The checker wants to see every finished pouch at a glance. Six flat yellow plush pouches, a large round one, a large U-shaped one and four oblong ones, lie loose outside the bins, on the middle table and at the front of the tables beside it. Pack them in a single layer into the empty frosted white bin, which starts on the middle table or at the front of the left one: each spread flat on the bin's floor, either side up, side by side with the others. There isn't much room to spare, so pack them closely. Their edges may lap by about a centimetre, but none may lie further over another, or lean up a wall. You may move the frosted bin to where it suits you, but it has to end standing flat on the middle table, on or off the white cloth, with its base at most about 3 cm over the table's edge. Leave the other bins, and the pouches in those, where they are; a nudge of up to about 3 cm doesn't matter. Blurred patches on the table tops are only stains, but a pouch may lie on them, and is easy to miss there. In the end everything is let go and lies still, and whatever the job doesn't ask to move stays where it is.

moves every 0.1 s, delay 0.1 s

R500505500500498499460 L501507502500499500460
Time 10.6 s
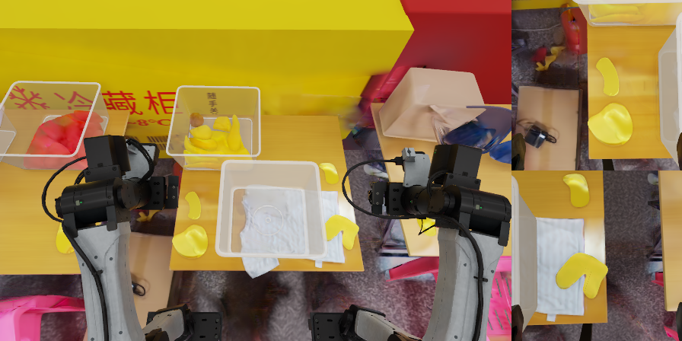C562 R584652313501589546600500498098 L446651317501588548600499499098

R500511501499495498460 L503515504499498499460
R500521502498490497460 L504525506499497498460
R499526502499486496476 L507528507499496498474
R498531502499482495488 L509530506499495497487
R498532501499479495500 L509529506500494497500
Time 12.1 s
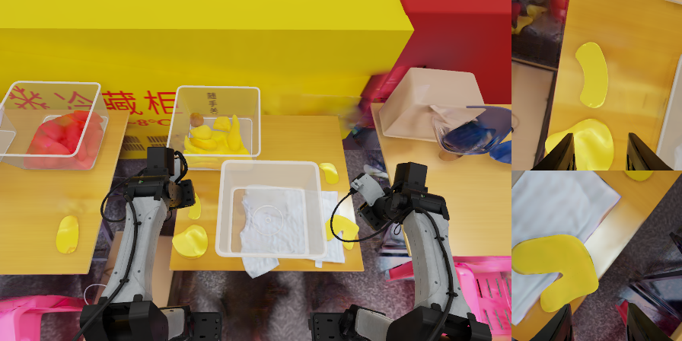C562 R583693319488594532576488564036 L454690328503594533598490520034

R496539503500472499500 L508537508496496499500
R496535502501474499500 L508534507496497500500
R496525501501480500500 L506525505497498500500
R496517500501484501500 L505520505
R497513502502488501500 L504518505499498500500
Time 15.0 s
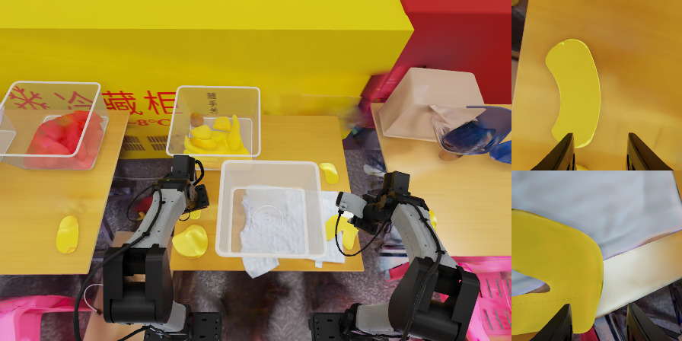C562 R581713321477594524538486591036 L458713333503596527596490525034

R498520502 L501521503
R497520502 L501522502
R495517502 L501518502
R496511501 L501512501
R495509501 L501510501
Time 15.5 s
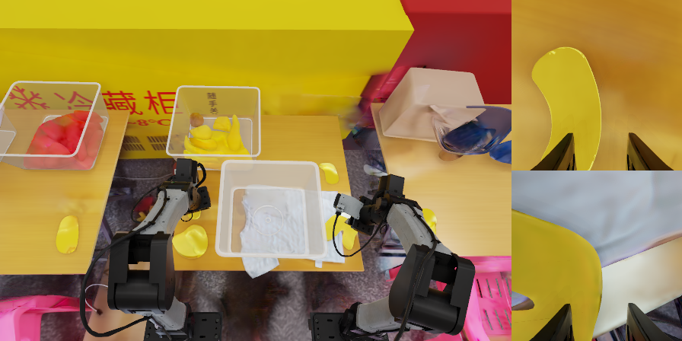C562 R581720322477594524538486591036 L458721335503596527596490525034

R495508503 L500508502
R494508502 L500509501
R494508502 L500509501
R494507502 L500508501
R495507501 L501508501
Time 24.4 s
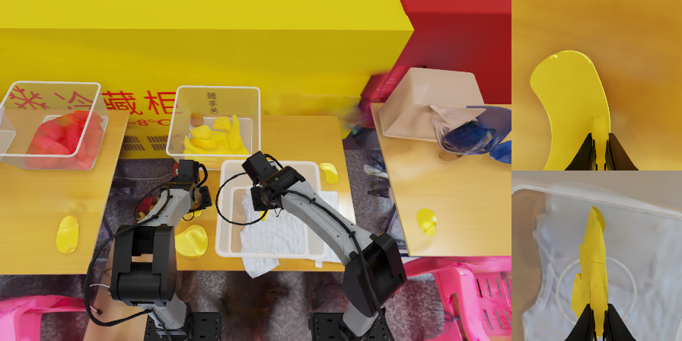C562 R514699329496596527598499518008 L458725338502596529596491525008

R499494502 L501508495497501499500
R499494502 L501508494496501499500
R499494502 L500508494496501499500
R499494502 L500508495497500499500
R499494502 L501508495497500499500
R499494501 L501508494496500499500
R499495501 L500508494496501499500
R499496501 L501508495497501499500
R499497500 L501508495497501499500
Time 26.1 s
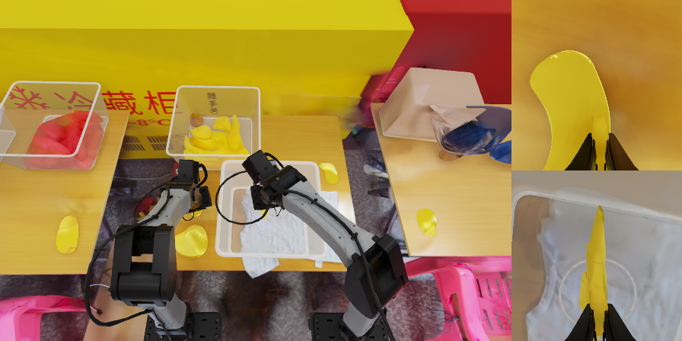C562 R514697330495596529598500518008 L458725338502596529596491525008

R517495502501499493500 L501508494496500499500
R525501505501499489500 L501508494496501499500
R531506506502499485500 L501508495497501499500
R537513507502500481500 L501508495497501499500
R540520505501500478500 L501508494496500499500
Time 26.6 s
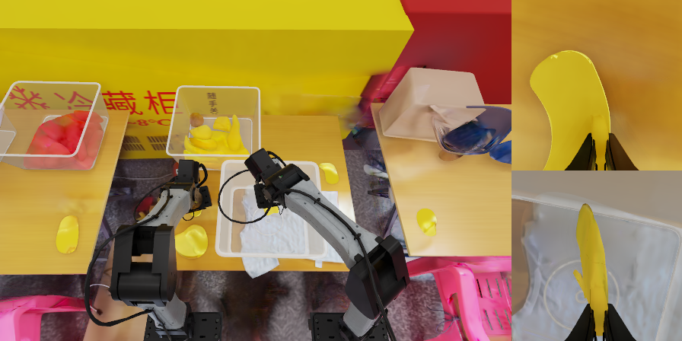C562 R518695331502595532598492518008 L458725338502596529596491525008

R544529503500500476500 L501508494496500499500
R546534503499500476500 L501508495497500499500
R543539502498499477500 L501508495497501499500
R539540501497499479500 L501508494496501499500
R532538498495499482500 L501508494496501499500
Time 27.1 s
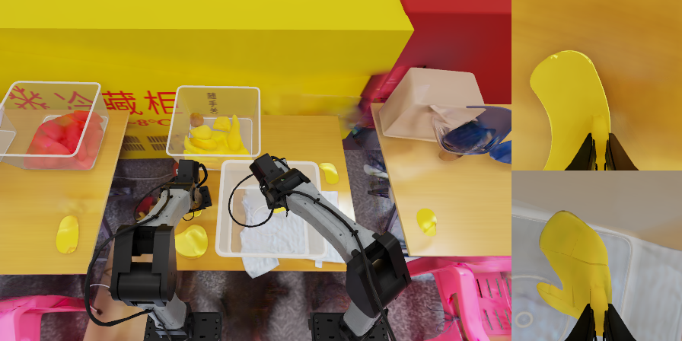C562 R530701335521590538594471516008 L458725338502596529596491525008

R527539496494500484500 L500508494497500499500
R522538496494500486500 L500508495497500499500
R520538494494500487500 L501508494496500499500
R518535493493500488500 L501508494496501499500
R517533493493500489500 L501508495497501499500
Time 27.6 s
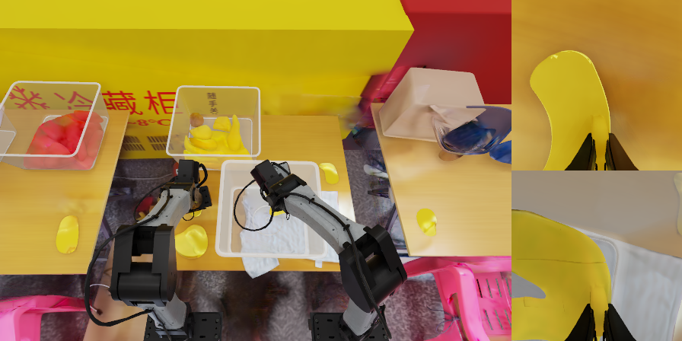C562 R534707336530587540591461515008 L458725338502596529596491525008

R516530493493499491500 L501508495497501499500
R515530492493499491500 L501508494496500499500
R514530491493500491500 L500508494496500499500
R514531492493500491500 L501508495497500499500
R513530491493500492500 L501508495497501499500
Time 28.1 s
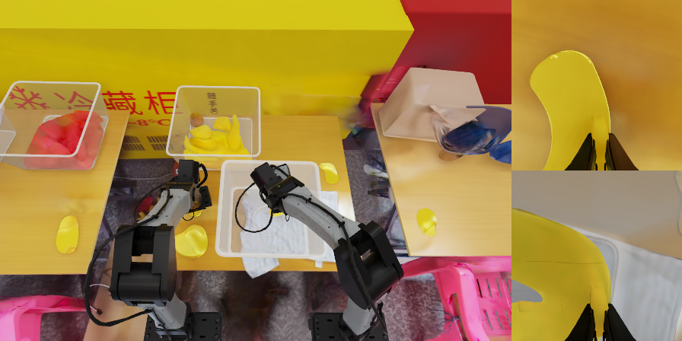C562 R535711337533585540590458515008 L458725338502596529596491525008

R513527491493500492500 L501508494496501499500
R512524490493500493500 L501508494496501499500
R512523491493500493500 L501508495497500499500
R512523491493500493500 L501508495497500499500
R512523491493500493500 L501508494496500499500
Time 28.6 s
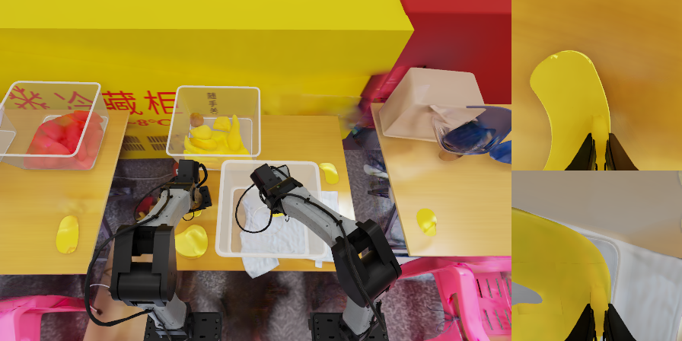C562 R536712337534585540589457515009 L458725338502596529596491525008

R510519492494500494500 L501508494496501499500
R507510496497500496500 L500508495497501499500
R504503499 L501508495497501499500
R503501500 L501508494496500499500
R502501499 L501508494496500499500
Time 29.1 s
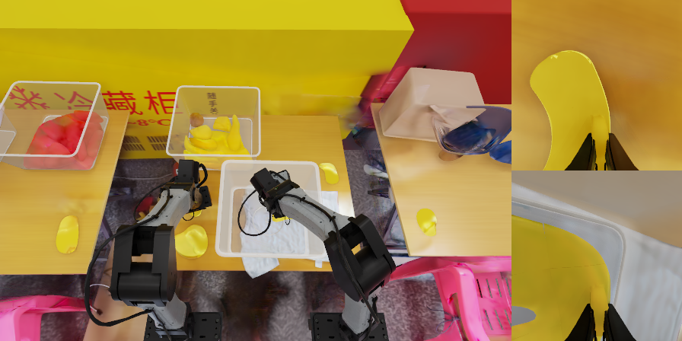C562 R538717335539585536586453518008 L458725338502596529596491525008

L500508495497500499500
L501508495497501499500
L501508494496501499500
L501508494496501499500
R499499500500500501510 L500501494497500499500
R499499500500500501510 L499494494497501499500
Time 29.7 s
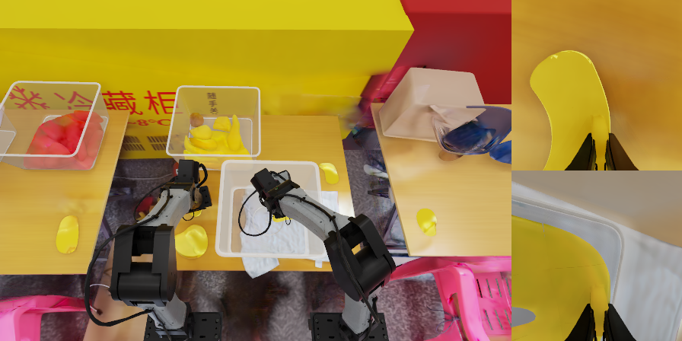C562 R539718334539585536586453518010 L458725338502596529596491525008

R498497499500500501506 L497479494497501500500
R497494498 L496464495
R497494498 L497463501
R494490498 L498450510509502500500
R492487497 L498438515511502501500
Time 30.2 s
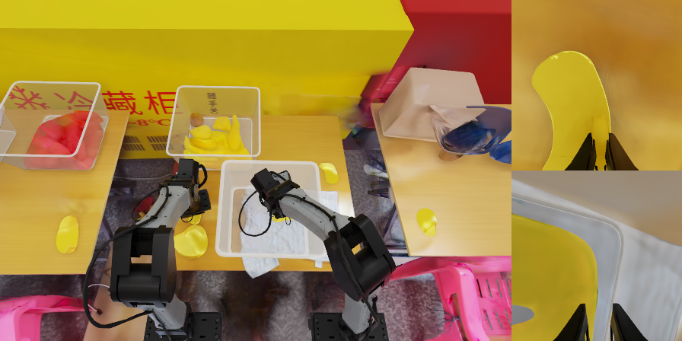C562 R539718334540585535586452518017 L458723331502598517597494525008

R490483498 L498429515512502501500
R489483501504500503500 L499440517513501501500
R485477502505500504500 L501442514512501502500
R483472501505500504500 L502441509510502503500
R481468502506500505500 L504433510511502503500
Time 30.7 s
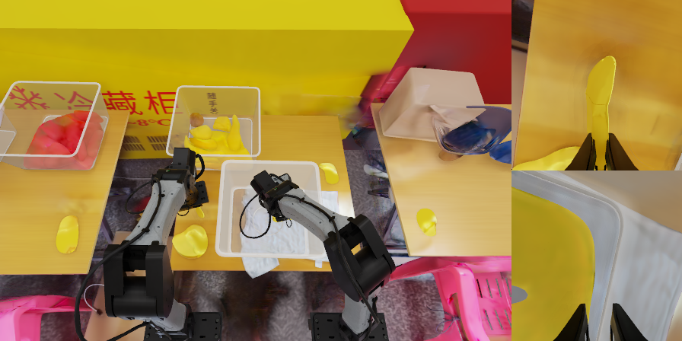C562 R540717331543585531584450521017 L458708332501598519597494524008

R482470505508501506500 L504441512512502503500
R485459504508501506500 L511434510513502504500
R489448503508501507500 L518427505511502506500
R493431502509502509517 L531420506513503507500
R496421501509503511517 L537422508515502508500
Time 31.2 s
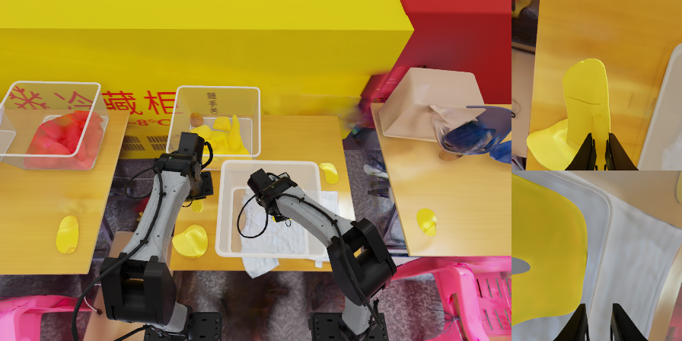C562 R539710328544585529584450521021 L464690332497598521598499517008

R502426500508505514509 L535438506513501508500
R507436500507506515500 L529454506511499508500
R512447498504507515500 L522466505508498508500
R517457496503507516500 L523470504508499509500
R521462495502507518500 L527470505509500509500
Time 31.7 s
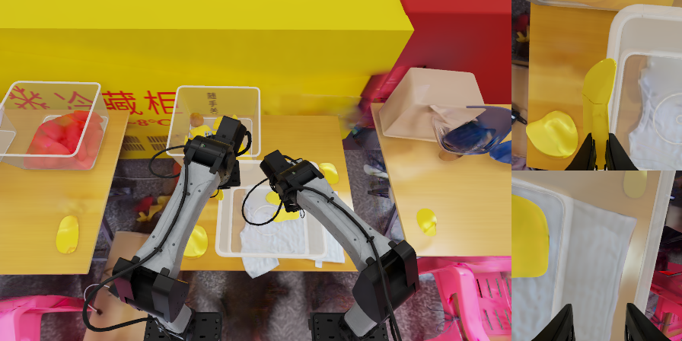C562 R545689327538588527589457514034 L481673333489595528599509510008

R526470494501507518500 L529478504510501512500
R526477495501507518500 L528487505510502514500
R525484495500506517500 L519501504508502516500
R525490493499505517500 L512509505508502516500
R525494492498504516500 L503515505507501514500
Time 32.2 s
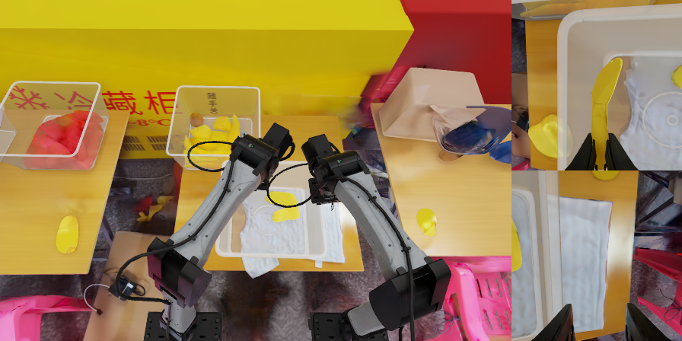C562 R560683327527594519596472501034 L495675334475591532597526502008

R525496490498503515500 L499521504506501514500
R524497491499503514500 L495525504504501513500
R524498491499503513500 L494526504504501512500
R524498492500502512500 L493526503504502511500
R524498493500502512500 L492526503503502511500
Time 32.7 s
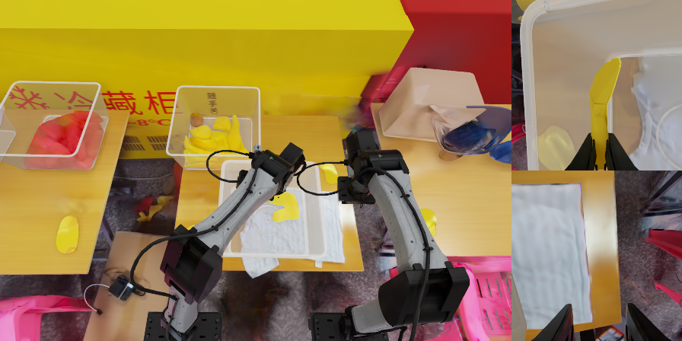C562 R576686324516598510598485490034 L496689335462586534591541499008

R524499494500501511500 L491526502503502511500
R524501495500501511500 L491526503502502510500
R524503497500501510500 L491526503502503510500
R524506498500501510500 L491526504502503509500
R525507500500501509500 L492519503502503508500
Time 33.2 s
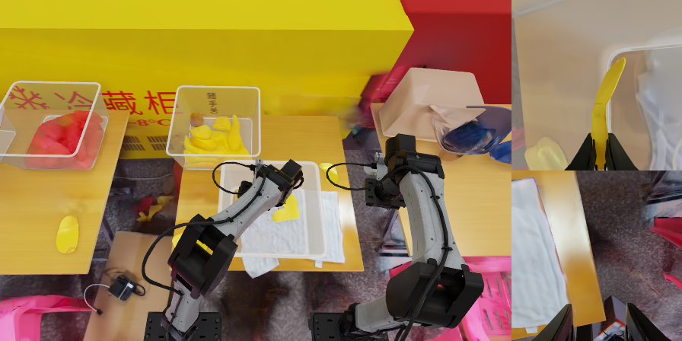C562 R591688322507600506598494482034 L494705334453582533586551497008

R526506501500500509500 L492513503502503507500
R526504503501500508500 L495504504503502505500
R528502506503500507500 L496500504503502504500
R528500506504500507500 L497496504503502503500
R529500506504500506500 L498493504503502503500
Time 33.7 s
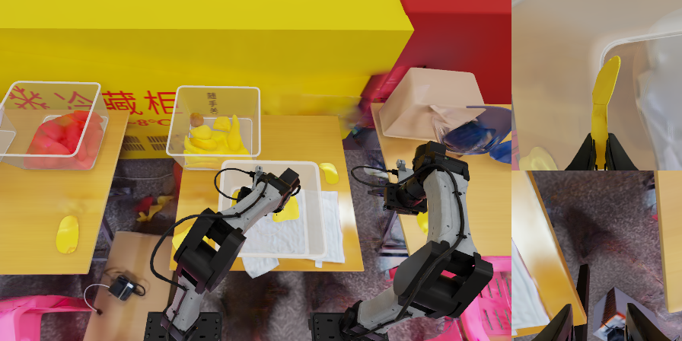C562 R605694319500600500597500476034 L492713334449579533583556494008

R529501506504500506500 L499491504503501502500
R529502506504500506500 L499491504503501502500
R529503506504500505500 L499491504503501501500
R530503506504500505500 L499490504503501501500
R528502506504500505500 L500491504503501501500
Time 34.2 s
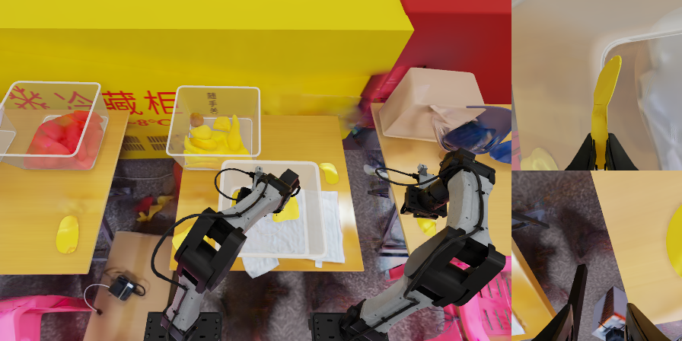C562 R620699318495600499596505471034 L491714334448578533582557494008

R526501507504499504500 L500492503
R519499508505499503500 L501492502
R515498509505499503500 L501493502
R513497509505499503500 L502494502
R512496509505499502500 L502494501
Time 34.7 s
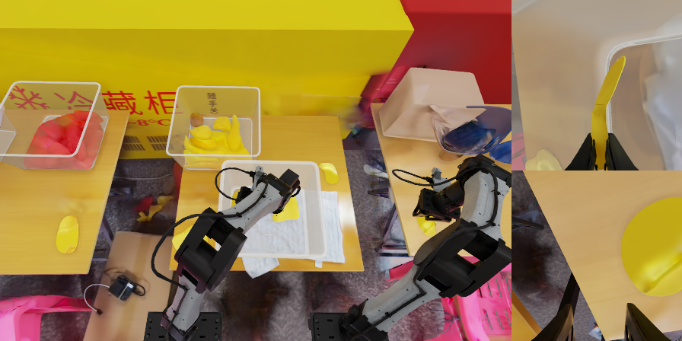C562 R630702318491600498595507469034 L491713335446577534581559494008

R509496508505499502500 L502494501
R507495508505499502500 L502494501
R505495509505499502500 L502495502
R505495509505500502500 L501496502
R505495509505500502500 L501498501
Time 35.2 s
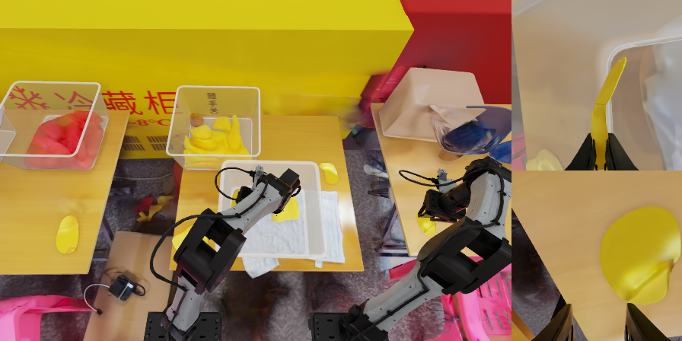C562 R634704318491600498595508469034 L491712335447577535581559494008

R506495508505500502500
R504494508505500502500
R501494509505499502500
R499493509505499501500
R499492509505499501500
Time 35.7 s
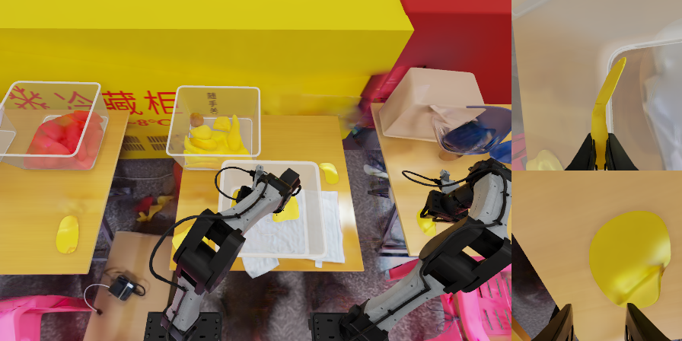C562 R636704317490599498594509468034 L491712335447577536581558494008

R499493509505499501500
R499492509505499501500
R499493508504500501500
R499495506
R499498503
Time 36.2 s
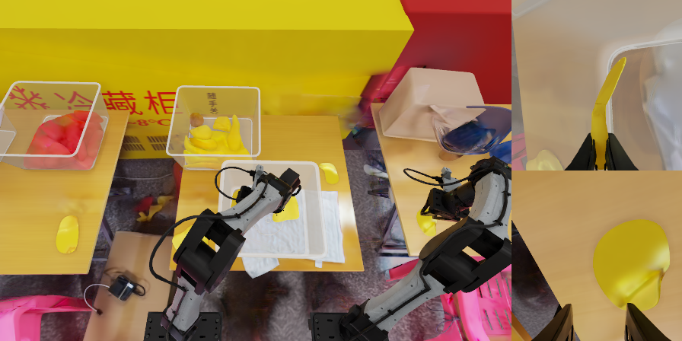C562 R636703319489599501595510469034 L491712335447577536581558494008

hold
hold
hold
hold
R500508498 L506496499
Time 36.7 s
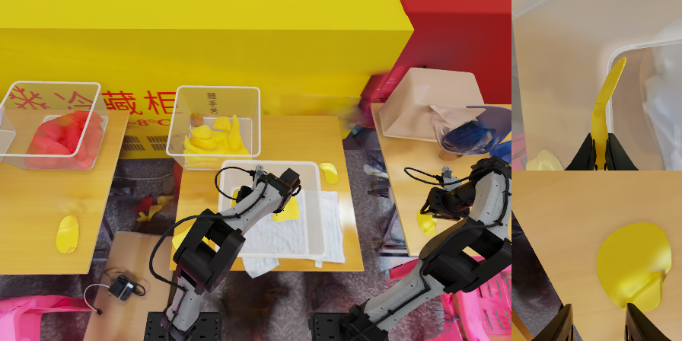C562 R636702320489599502594511469034 L491711335447577536581558494008

R501516495 L513491498
R498526494 L521500497
R496530492 L523513496500498499500
R495525493 L516523494498497501500
R496521494 L508531494496497503500
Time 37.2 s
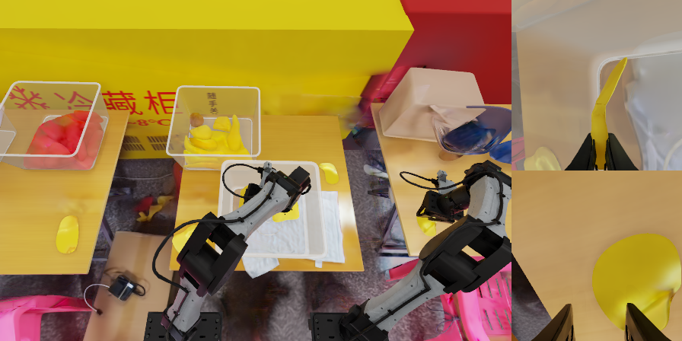C562 R636709320489599503595511469034 L498707336450577539583556496008

R496518495 L503533495496498503500
R496517495 L502531496496498502500
R495516495 L501530496496499502500
R495515495 L500531495496499503500
R495513495 L499529493495499503500
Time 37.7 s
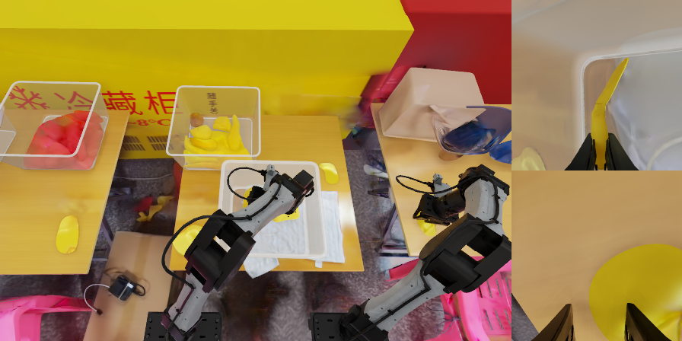C562 R636714320490599503595511469034 L500711336449577539583556497008

R495514495 L496530492494499504500
R494516495 L494530493495499504500
R494517494 L492532493494499504500
R494517494 L491531491494499505500
R494517494497500502500 L491529491494499505500
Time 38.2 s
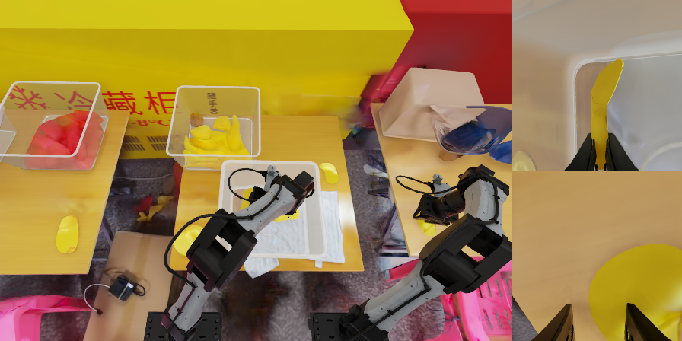C562 R636714320490599504595511469034 L501713336450577540583555498008

R494517494497500502500 L491527492494499505500
R494517494497500502500 L491526492494499504500
R494517494497500502500 L491526492494499504500
R494517494497500502472 L491526492494499505500
R494517494497500502472 L493521494495500504500
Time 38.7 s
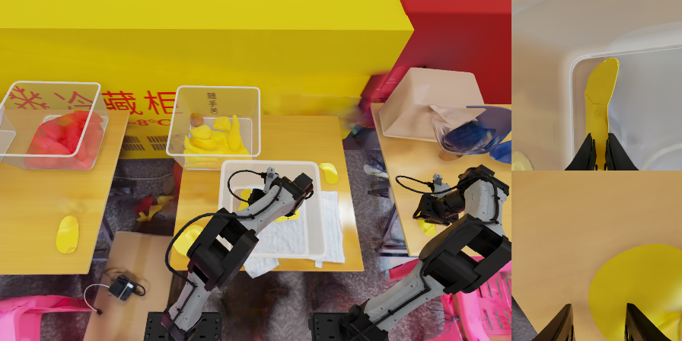C562 R637714320491599504595510469027 L500716335449577538583556497008

R491516493497500504488 L496512496497500502500
R493516492496500503500 L499504498
R493515492496500503500
R493516492496500503500
R492515492496500503500
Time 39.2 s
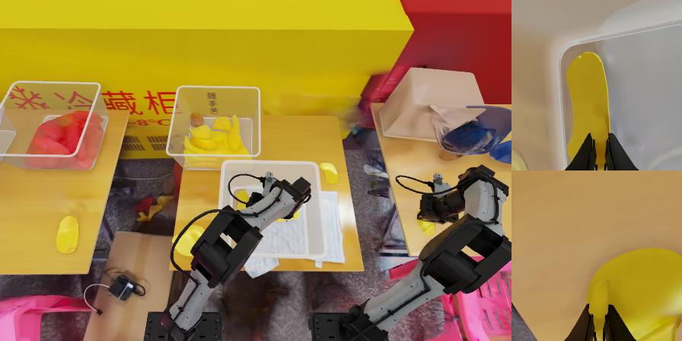C562 R637714320491599505595510469009 L499720334447577535581558495008

R492515492496500503500
R493515492496500503500
R493515492496500503500
R493515492496500503500
R493515492496500503500
R493515492496500503500
R493515492496500503500
R492515492496500503500
R493515492496500503500
R493515492496500503500
R492515492496500503500
R493515492496500503500
R493515492496500503500
R493516492496500503500
R492507491495499503500 L500499500500500500510
R492499490495498502500 L500499500500500500510
R489486490495498501500 L502497499500500500506
R487472489496497500500 L503495498
R492469494498497498500 L503494498
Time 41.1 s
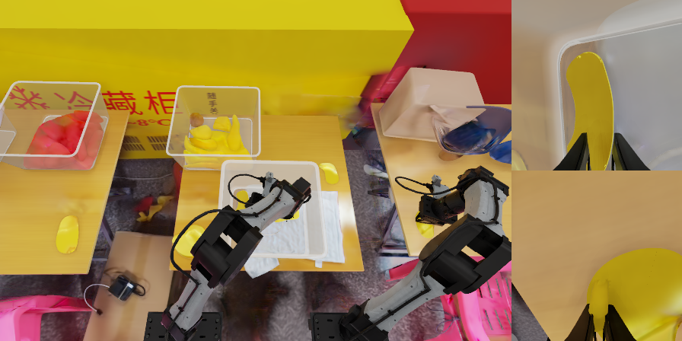C562 R634714317486599500594513469009 L499720334447577535581558495017

R490459501503496495500 L506491497
R485450504506496493500 L509487497
R479444503507496492500 L513484497
R486453503507497492500 L514485500503499497500
R481460501506499494500 L515483499503499496500
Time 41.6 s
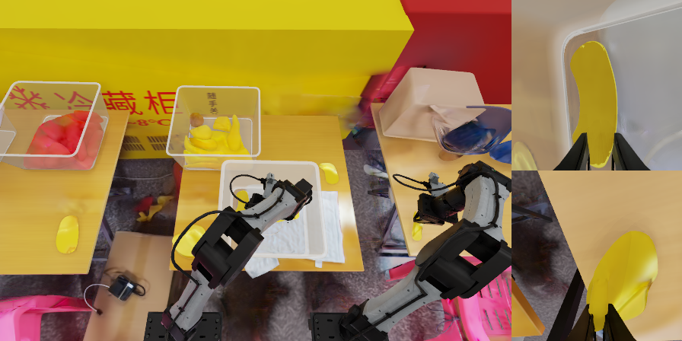C562 R627703315486599499595514473009 L499718332445577534580560493017

R475464498505500497500 L516480497503499497500
R467462497505499498500 L518478496503499497500
R458458497507500498500 L509468497503499496518
R451457497509500499500 L498460498503498496518
R453462497509501499500 L489452498503498496508
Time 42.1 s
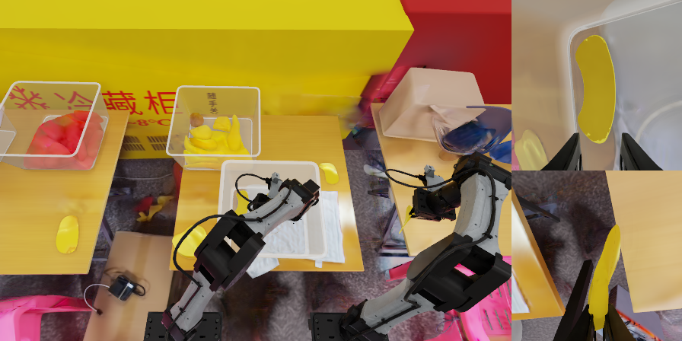C562 R616692315488599502597513477009 L502713329444576532579561492031

R458468497508502500500 L487442501505498493500
R463474496506502501500 L485438503506498492500
R473481496504503501500 L487450504505498493500
R474481496505502501500 L485455503504499494500
R472480495505502500500 L480456500503499494500
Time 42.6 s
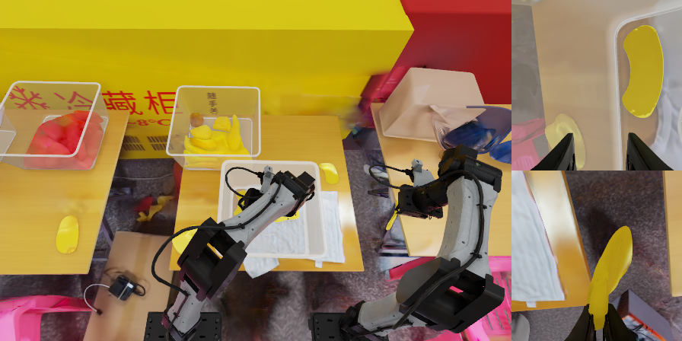C562 R603683315487599509597515479009 L496699327444577531580560493034

R467478495506502500500 L474451499503498493500
R473480495506502500500 L479456499504498494500
R472481494506502501500 L476460497504499494500
R470481494505502501500 L472464496503499493500
R466480494505502501500 L466463494503498493500
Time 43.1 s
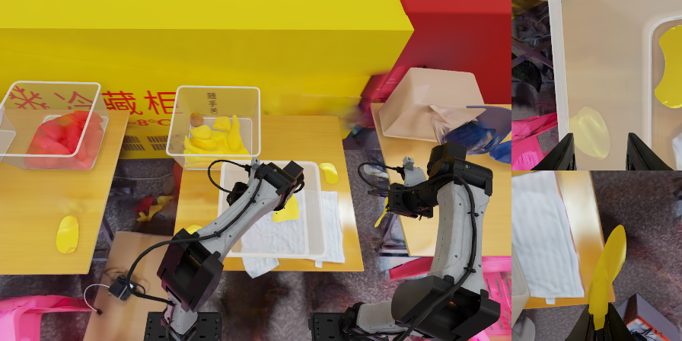C562 R593678315486598513597516481009 L487687326447579531582557496034

R462478494506502500500 L460468492503497492500
R459477492506502500500 L458476490502498492500
R468481492505503500500 L467484492501499494500
R469482492505504500500 L468490493502499493500
R466483492505504500500 L466495492502499491500
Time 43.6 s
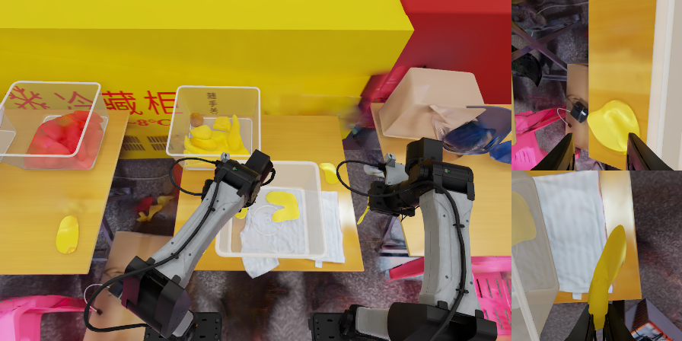C562 R579672314485597518597517484009 L472679323452582530587550502034

R471485492504503499500 L469495491502498492500
R472484491505504498500 L468494491502499492500
R470484491505504498500 L467497492503499491500
R475485491504503498500 L471498492501500493500
R475485492505504497500 L471497491501501493500
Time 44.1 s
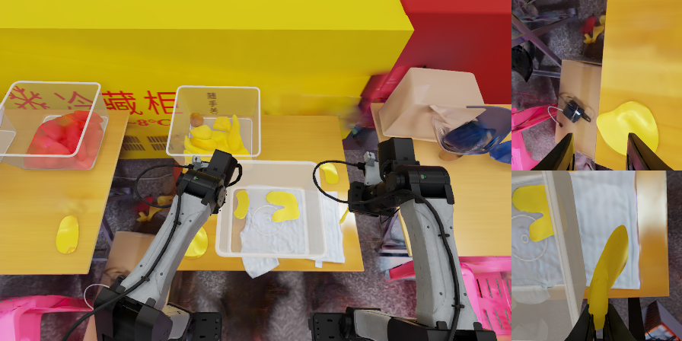C562 R564668313484597520597519487009 L458681321458586529591541509034

R471484494506504495500 L468499492502501492500
R476484495506504496500 L472498492502500494500
R477483496507505495500 L472498492502501494500
R474483498508505494500 L470500493502501493500
R478484499508504494500 L474499493502501494500
